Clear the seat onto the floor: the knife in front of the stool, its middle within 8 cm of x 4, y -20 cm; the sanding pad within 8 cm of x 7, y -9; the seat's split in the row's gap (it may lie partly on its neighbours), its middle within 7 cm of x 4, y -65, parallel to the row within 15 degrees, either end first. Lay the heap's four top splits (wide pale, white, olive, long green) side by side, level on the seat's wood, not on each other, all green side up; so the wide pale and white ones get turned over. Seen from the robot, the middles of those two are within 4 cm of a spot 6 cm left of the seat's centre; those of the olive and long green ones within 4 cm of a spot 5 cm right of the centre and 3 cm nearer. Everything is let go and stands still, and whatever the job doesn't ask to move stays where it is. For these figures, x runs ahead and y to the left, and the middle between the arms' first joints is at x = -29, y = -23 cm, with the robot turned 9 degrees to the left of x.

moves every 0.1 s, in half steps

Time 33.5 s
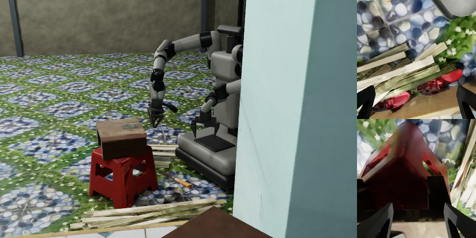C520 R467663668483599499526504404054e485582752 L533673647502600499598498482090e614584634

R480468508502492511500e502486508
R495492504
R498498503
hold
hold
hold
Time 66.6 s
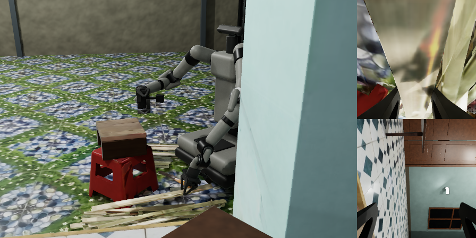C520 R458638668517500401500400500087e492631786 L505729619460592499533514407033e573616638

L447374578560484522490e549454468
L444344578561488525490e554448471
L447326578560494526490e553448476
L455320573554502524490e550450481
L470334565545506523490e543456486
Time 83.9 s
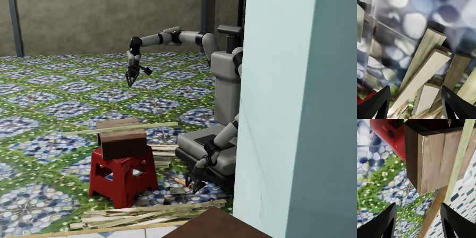C520 R433629729490584447533453418047e499570803 L517736626466594499553518417056e584622636

L554530382444524483500e472488505
L533510409456520490500e478490504
L514500444475512495500e486492503
L497494476488506499500e493496500
L490494490
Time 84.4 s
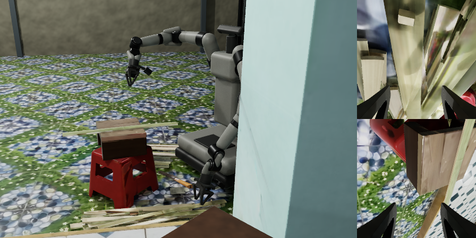C520 R433628729490584447533453418047e499570803 L525740611473594479544492410056e580620637

L493496495
L495498497
L496498495
L496498495
L498498496
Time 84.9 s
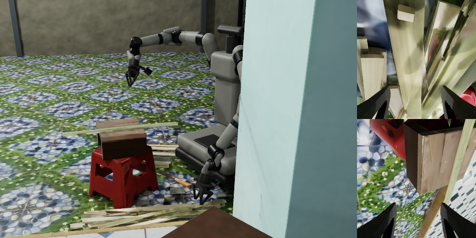C520 R433628729490584447533453418047e499570803 L524739611472594478543492410056e580620637

hold
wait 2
L499504502500498500491
L497510505500498500491
L494512508502498501495
L498514511
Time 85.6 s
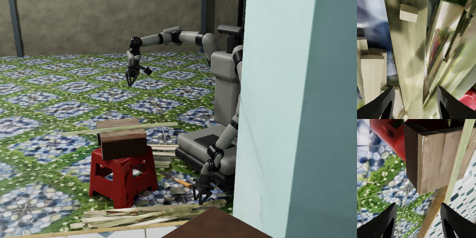C520 R433628729490584447533453418047e499570803 L524741611472594478543491410046e580621637

L497512508
L495510507
L494508508
L495506507
L497502501
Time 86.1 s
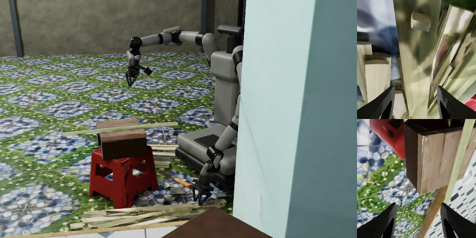C520 R433628729490584447533453418047e499570803 L523743613472594478543492410046e579622638

hold
hold
hold
hold
hold
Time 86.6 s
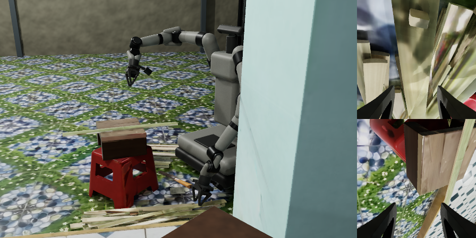C520 R433628729490584447533453418047e499570803 L523742612472593478544492411046e579623638

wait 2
L499504502
L499510502
L499514504
L498514506
L497512505
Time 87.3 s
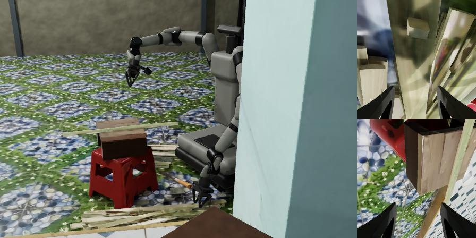C520 R433628729490584447533453418047e499570803 L523745612473593477544491411046e578625639

L497512505
L497512505
L498512506
L497508505
L497502505
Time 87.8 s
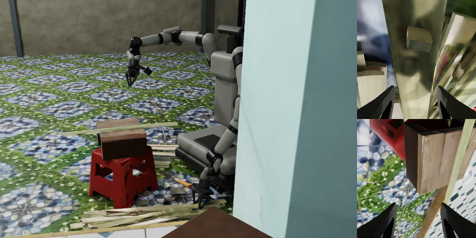C520 R433628729490584447533453418047e499570803 L523747612473593477544491411046e577627641

L497500505
L498500503
hold
L497500505
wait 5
L500500500500500500460
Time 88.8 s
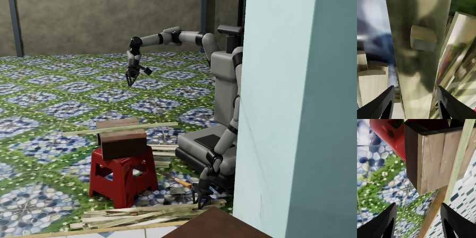C520 R433628729490584447533453418047e499570803 L523747612472593478544492411040e576627641

L500500500500500500460
L500500500500500500468
L500500500500500500471
L500500500500500500471
L500500500500500500471
L499500504
L497498508
L496498509
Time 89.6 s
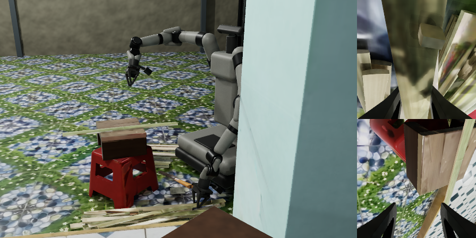C520 R433628729490584447533453418047e499570803 L522747614471593479543493410030e576627641

L497498508
L502500504
L501500503
hold
L505498496
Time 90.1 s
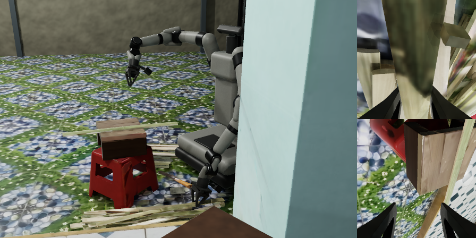C520 R433628729490584447533453418047e499570803 L521747616471593479543493410030e576627641

L505498496
L505498493
L505498489
L504498491
L503498492
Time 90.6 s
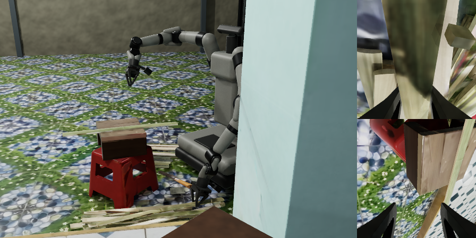C520 R433628729490584447533453418047e499570803 L521747616472593479544493410030e577627641

L505498493
L502500497
hold
hold
hold
L491498520
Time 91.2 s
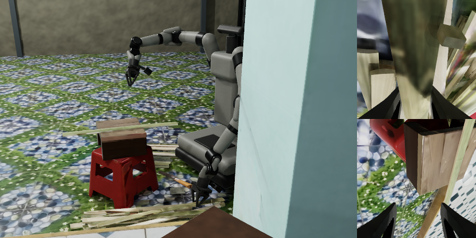C520 R433628729490584447533453418047e499570803 L522747615472593478544492411030e577627640

L484498535
L485498533
L489492517
L494488508
L493462507
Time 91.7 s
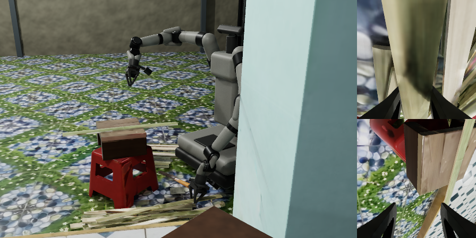C520 R433628729490584447533453418047e499570803 L519745622472594478544492410030e577625640

L499442502
L501456491
L503482485
L508502498
L511506502
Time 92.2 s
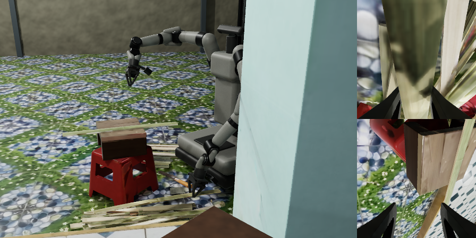C520 R433628729490584447533453418047e499570803 L517738621470593478544493410030e580619637

L511504502
L509504501
L506504502
L503502502
hold
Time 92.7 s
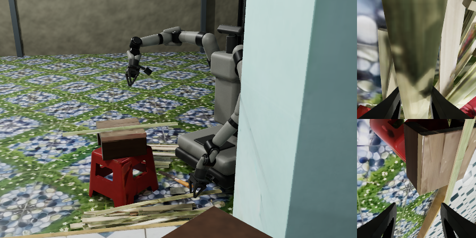C520 R433628729490584447533453418047e499570803 L518738621471593478544492410030e580618637

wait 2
L480486501500498500490e496494499
L431442506501492503490e482474495
L361374519503490507490e464446492
L292296542504496515490e446416490
L343344531503502514490e460440495
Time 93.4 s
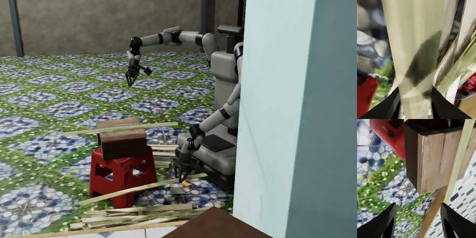C520 R433628729490584447533453418047e499570803 L495714626471593479549496413030e574609636

L365328560503510509490e461432500
L394304602504518498490e462416506
L410340586502518504490e471434504
L390302594497526515490e466426511
L449318606494530498490e474424514
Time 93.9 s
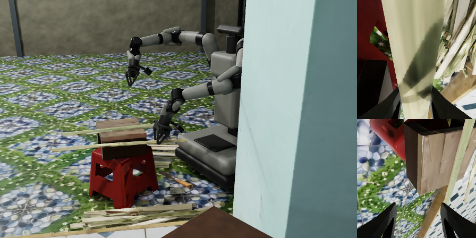C520 R433628729490584447533453418047e499570803 L475675646469594485536497407030e566593637

L464318623494538498490e476422517
L456356589493528510490e482442516
L487444533495512504490e494474508
L506502502
L505508496
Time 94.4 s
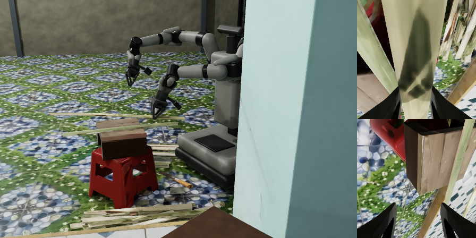C520 R433628729490584447533453418047e499570803 L469653662465593488520495402030e563583639

hold
L499498497
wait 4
L494500515502500501490e494496505
L488504557507500500490e476484517
L480510607512498496490e454470539
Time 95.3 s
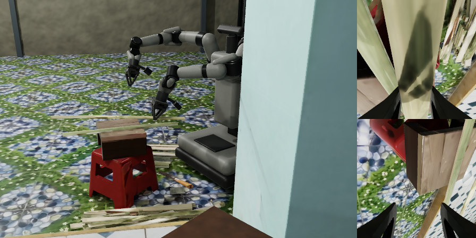C520 R433628729490584447533453419047e499570803 L470655666468594489523497403030e561581642

L478514645512498493490e435458560
L482516647506496495490e428448577
L490524617497492493490e437446585
L496528577489488495490e447452585
L494522547488488499490e462462573
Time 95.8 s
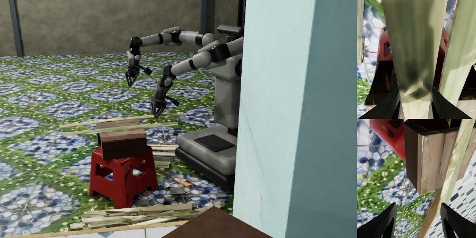C520 R433628729490584447533453419047e499570803 L469662692476596486531494405030e547571658

L496512527492492502490e476476549
L493502514e490490522
L493498507
L493500503
L496500502
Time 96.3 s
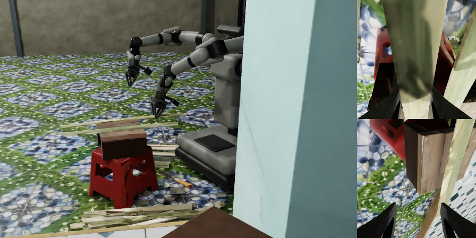C520 R433628729490584447533453419047e499570803 L469663694477596483533491406030e545568663

L495500504
L498500503
hold
hold
hold
L499510502
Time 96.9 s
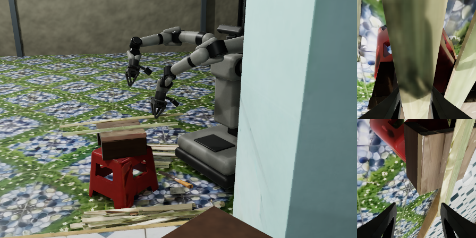C520 R433628729490584447533453419047e499570803 L469663694476596483534492406030e545568663

L499520502
L499524502
L500522500
L500516500
L498512499
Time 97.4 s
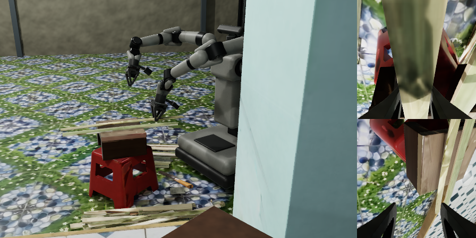C520 R433628729490584447533453419047e499570803 L469668695476596484534492406030e543570663

L499512497
L499514497
L498514499
L498510499
L498506499
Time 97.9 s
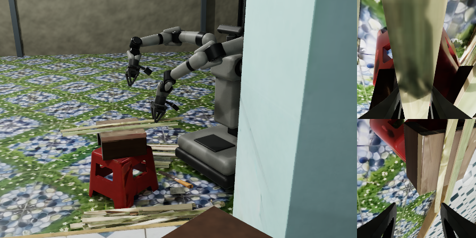C520 R433628729490584447533453419047e499570803 L469670694476596483534492406030e543572663

L500504500
L500504500
L501504498
L501504498
L503504499
L502504501
L502504501
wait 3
L503474499499500497519
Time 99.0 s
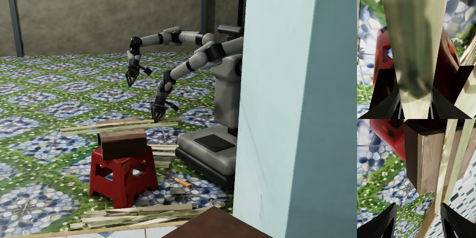C520 R433628729490584447533453419047e499570803 L468670694476596483533492406030e543571663

L503446499501500498519
L500450500500500500518
L495468494
L502492497
L504496498
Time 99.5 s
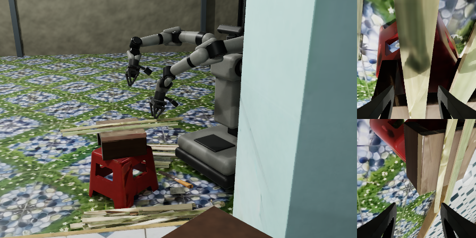C520 R433628729490584447533453419047e499570803 L467664695475595484533493406048e544568664

L504494498
L503494495
L502496497
L499496497
hold
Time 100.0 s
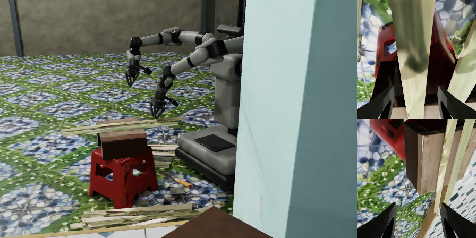C520 R433628729490584447533453419047e499570803 L468664694476596483534492406048e545568663

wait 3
L493490493502504501500e505500493
L476462471504512508500e518500474
L457426435506520519500e537502450
L456408390504520522500e554502435
L476414358498516518500e558504436
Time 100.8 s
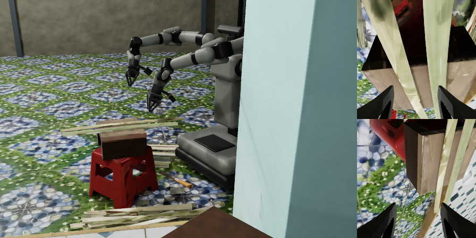C520 R433628729490584447533453419047e499570803 L462648680464593489520496402048e552568655

L494432360495510511500e553506447
L505458397494504505500e536506464
L504488455e516504484
L502502494
L496504509
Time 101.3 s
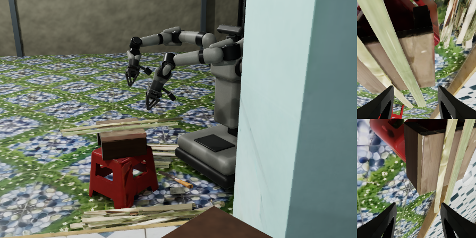C520 R433628729490584447533453419047e499570803 L462640662460591486518493402048e559568648

L497502508
L497502508
L497504505
L497502505
hold
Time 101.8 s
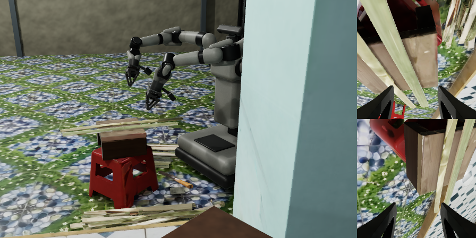C520 R433628729490584447533453419047e499570803 L462640664460591488517494402048e558569648

hold
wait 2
L497512483502496501500e501508496
L491548443504486505500e499528487
L491602382504472508500e501554477
L508660326503462509500e504582469
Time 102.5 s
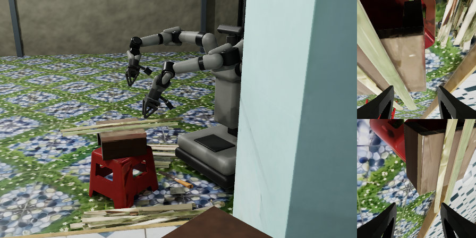C520 R433628729490584447533453419047e499570803 L459652650456589485527498404048e558575646

L546708291498462506500e510604464
L592734284492468504500e520618468
L574652374494482501500e515574481
L602656390489492498500e521578487
L618666387484504501500e524594493
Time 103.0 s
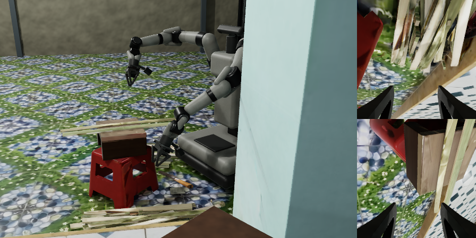C520 R433628729490584447533453419047e499570803 L475695611455584472542493410048e561597640

L689714380481510492500e537616496
L661658438491506484500e532576495
L633618472495512489500e529564503
L600586481493526495500e523558509
L634600485493524488500e530562509
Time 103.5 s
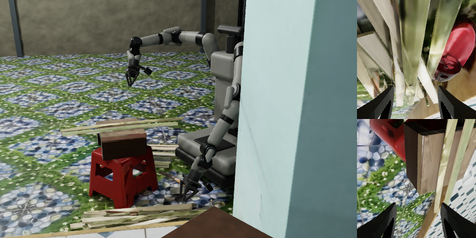C520 R433628729490584447533453419047e499570803 L510730596458585470528481406048e568616641

L623584504499514484500e527544506
L547530503501506496500e512516503
L491492492
L483486489
L496496495
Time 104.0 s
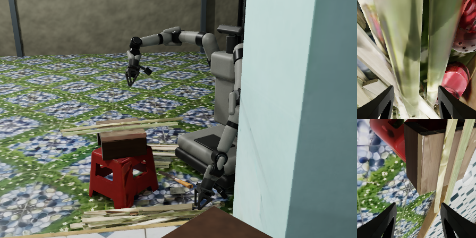C520 R433628729490584447533453419047e499570803 L522738597461588472523480405048e571621641

L498496496
L498496496
L498496496
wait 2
L499506502
L498510503
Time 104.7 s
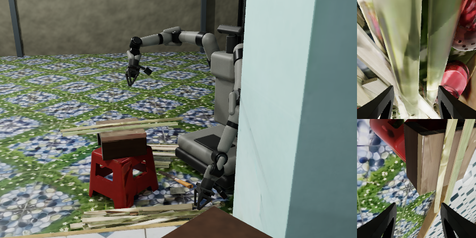C520 R433628729490584447533453419047e499570803 L522738596461588472523479405048e571621641

L498512506
L497514512
L496512509
L498512506
L498510506
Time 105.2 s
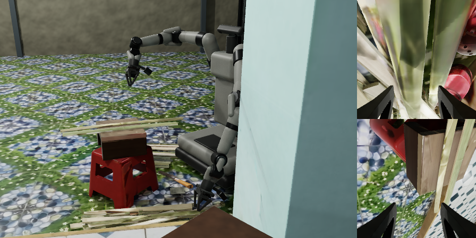C520 R433628729490584447533453419047e499570803 L522740598461587471523479405048e570623643

L498506506
L497504505
hold
hold
hold
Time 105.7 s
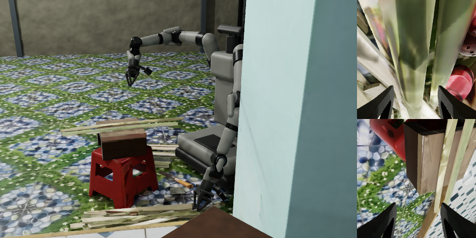C520 R433628729490584447533453419047e499570803 L521741598461587472523479405048e570624643

hold
hold
hold
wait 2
L500504500
L501510503
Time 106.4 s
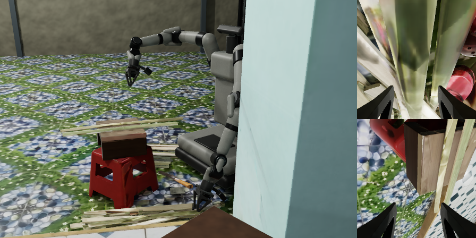C520 R433628729490584447533453419047e499570803 L521741598461587472523479405048e569625644

L499516504
L498518506
L499516504
L499514504
L499512502
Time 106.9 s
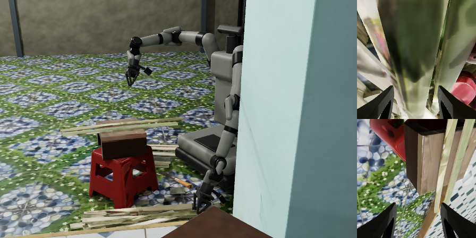C520 R433628729490584447533453419047e499570803 L522745598461587472523479405048e567629647

L498512503
L497512505
L498510506
L499506504
hold
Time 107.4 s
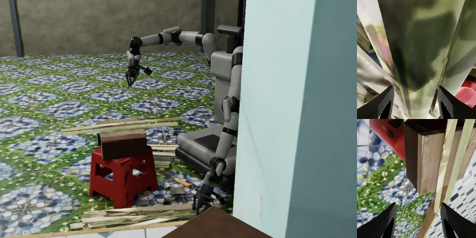C520 R433628729490584447533453419047e499570803 L521747599461588472523480405048e564632649

hold
hold
hold
L497498501500500500460
L498498499500500500460
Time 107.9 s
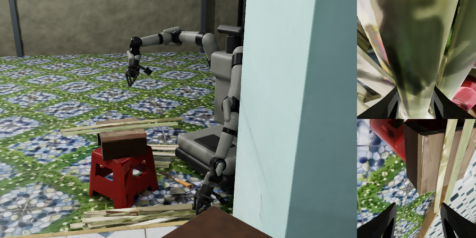C520 R433628729490584447533453419047e499570803 L521747598461587472523480405033e564632649

L501498498500500500466
L501500498500500500469
L501500498500500500469
L500500500500500500469
L495500504
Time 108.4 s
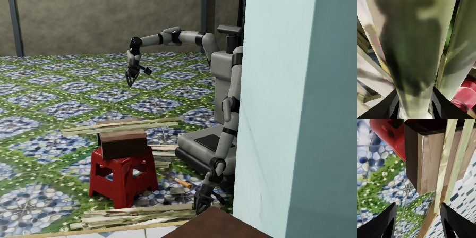C520 R433628729490584447533453419047e499570803 L521747599461588472523480405032e564632649

L495500507
L495502511
L497502508498500499490
hold
hold
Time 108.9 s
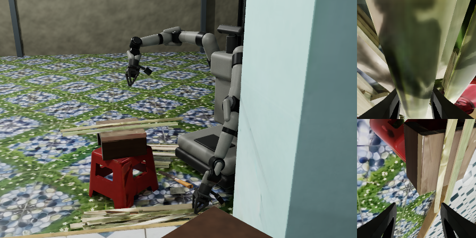C520 R433628729490584447533453419047e499570803 L519747601460587473521480404032e565631649

L504500498
L504500498
L503500495
L503500495
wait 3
L492500512500504500490
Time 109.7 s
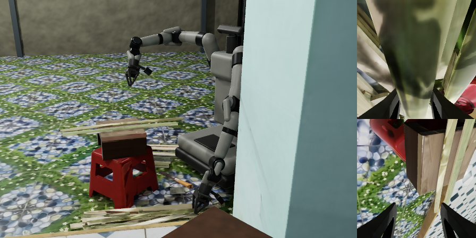C520 R433628729490584447533453419047e499570803 L519747601460587472521479405032e565630648

L483500525
L484494523502504501490
L490488510
L502462494
L503438488
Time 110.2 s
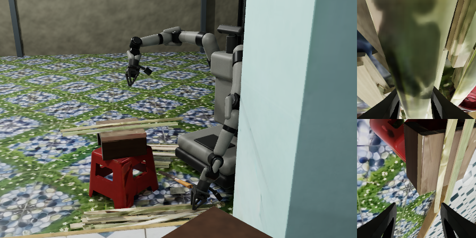C520 R433628729490584447533453419047e499570803 L518744607459588475519481404032e568626645

L500448483
L497472479
L501494491
L504502501
L506502499
L506502499
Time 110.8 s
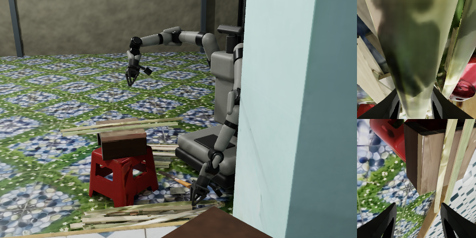C520 R433628729490584447533453419047e499570803 L517738604459587473519480404032e570620642

L504502498
hold
hold
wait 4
L477484499499496502490e495490497
L420442496499484509490e485468494
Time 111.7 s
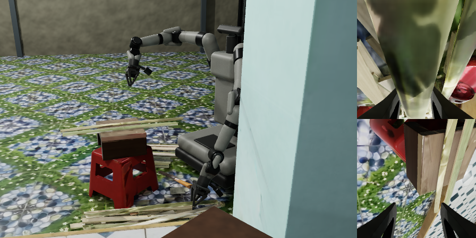C520 R433628729490584447533453419047e499570803 L517738604461588472522480405032e569619641

L343376499501470520490e468434490
L273302517504466527490e456402490
L336350516501482520490e469430496
L339328552505490518490e470422501
L353298601513490509490e475406505
